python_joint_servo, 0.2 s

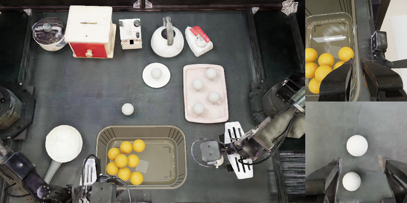R joints 41 -9 44 -8 49 39, -171 -241 70, -2 17 -99, 99 12 0, 56. L joints -47 11 21 57 43 -83, -258 64 126, 6 -71 -71, -100 1 -9, 7. Camera -294 -12 867, 35 -2 -93, -3 -100 1
right.servo_j([0.723, -0.162, 0.762, -0.142, 0.855, 0.680])
right.gripper.move(0.056)
left.servo_j([-0.816, 0.200, 0.360, 0.988, 0.755, -1.452])
left.gripper.move(0.007)

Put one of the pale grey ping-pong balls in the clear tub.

right.servo_j([0.719, -0.122, 0.767, -0.147, 0.808, 0.686])
right.gripper.move(0.057)
left.servo_j([-0.815, 0.200, 0.360, 0.987, 0.754, -1.450])
left.gripper.move(0.000)
